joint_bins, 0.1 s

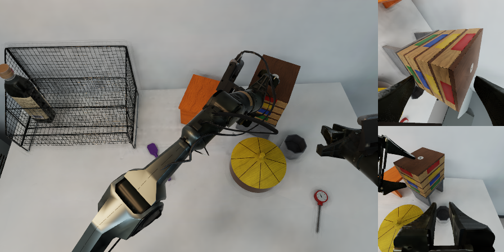R joints -29 59 -39 56 34 -71, 312 -341 245, 84 9 -54, 10 -99 0, 22. L joints -49 140 -145 0 42 -91, 444 -208 208, 53 -61 -59, 39 -44 81, 99. Camera 25 15 792, 50 -3 -87, -5 -100 0

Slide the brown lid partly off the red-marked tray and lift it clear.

128 128 128 128 128 128 54 128 130 128 127 129 128 255
